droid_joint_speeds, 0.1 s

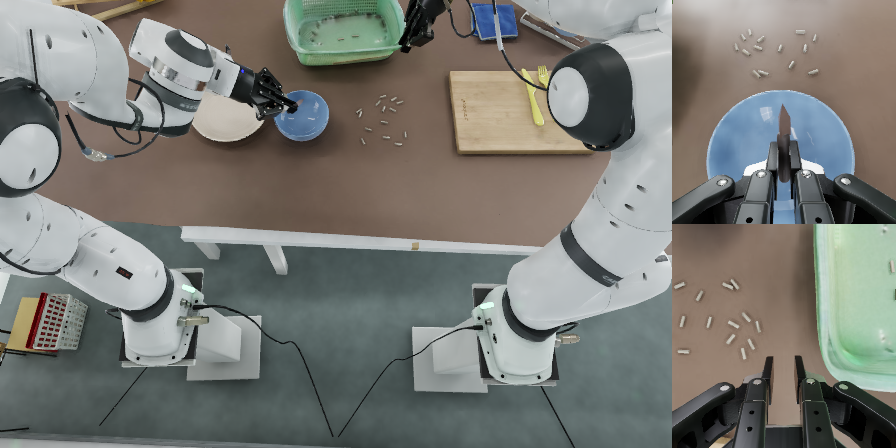R joints 13 18 5 -102 22 118 -90, 578 -134 127, -12 34 -93, 99 16 -7, 21. L joints -30 -8 5 -148 -77 135 125, 416 126 88, 7 -76 -65, -100 -10 1, 11. Camera -199 -11 923, 37 2 -93, 5 -100 0

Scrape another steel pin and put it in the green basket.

[0.04, -0.14, 0.00, -0.37, -0.06, 0.18, -0.02, 0.77, 0.00, 0.00, 0.00, 0.00, 0.00, 0.00, 0.00, 1.00]
